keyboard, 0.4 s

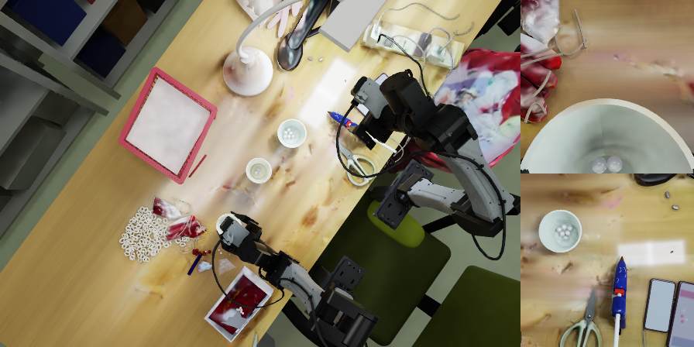R 242 938 183, -38 89 26, 58 0 82, 98. L -95 1201 -96, -67 57 48, 59 0 81, 66. Camera 1254, 0 100 4, 100 0 0

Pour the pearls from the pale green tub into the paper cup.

L> d8 r37 w20 k9 e6 j4 x1
